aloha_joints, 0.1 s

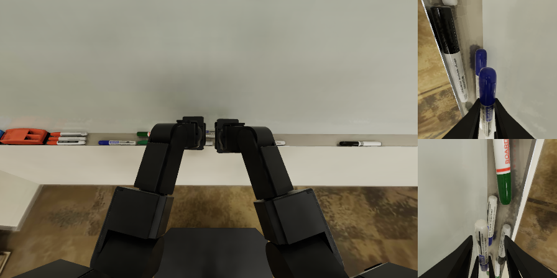R joints -12 -8 15 -89 -117 -65 -28, 547 -15 74, 54 18 -82, -84 0 -55, 39. L joints 13 4 -12 89 113 66 19, 560 57 69, 54 -20 -82, 83 0 55, 17. Torso joints 0. Base. Camera 218 26 622, 50 0 -87, 0 -100 0
[0.222, 0.078, -0.203, 1.554, 1.979, 1.154, 0.323, 0.17, -0.208, -0.140, 0.264, -1.551, -2.046, -1.131, -0.481, 0.39, 0.000, 0.000, 0.000, 0.000]

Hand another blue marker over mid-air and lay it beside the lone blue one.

[0.215, 0.079, -0.202, 1.553, 1.975, 1.156, 0.332, 0.09, -0.208, -0.140, 0.264, -1.551, -2.046, -1.131, -0.481, 0.38, 0.000, 0.000, 0.000, 0.000]
